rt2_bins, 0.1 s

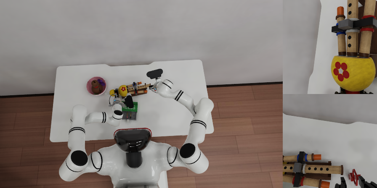R 458 -144 142, 36 8 -93, 24 -97 1, 31. L 445 121 89, 70 8 -71, -70 -11 -71, 30. Camera 42 -31 1300, 30 -2 -95, -6 -100 0

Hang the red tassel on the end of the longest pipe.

0 129 125 128 128 128 128 126 128 128 128 128 128 128 255
